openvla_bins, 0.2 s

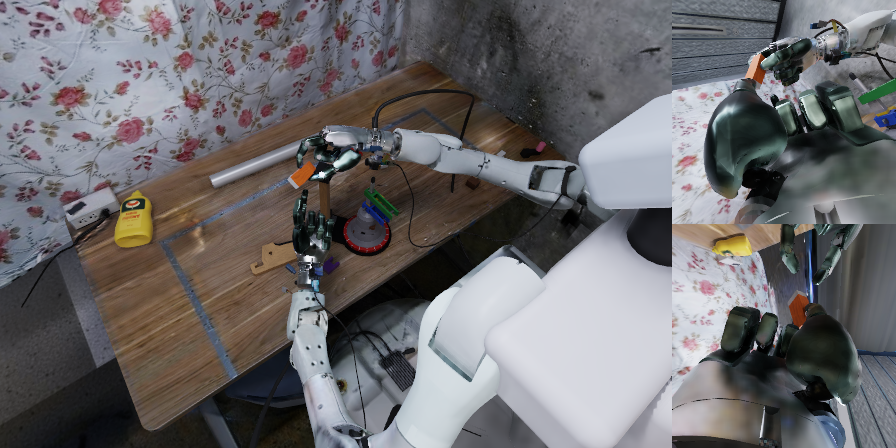R -65 -115 894, -67 70 -23, 67 71 23, 24, tips 43 -139 242, 43 -175 243, 37 -138 147, 59 -137 142, 72 -143 123. L -75 -60 933, 6 -85 -53, 24 -50 83, 34, tips -34 149 231, -32 194 230, -9 153 138, 12 156 132, 27 165 118. Camera 1002, 0 -59 -81

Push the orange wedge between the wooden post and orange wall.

128 128 128 128 128 128 0 128 128 128 128 128 128 128 128 128 128 128 128 128 128 128 129 127 128 128 128 128 97 128 128 128 128 128 128 128 128 128 128 128 128 128 128 128
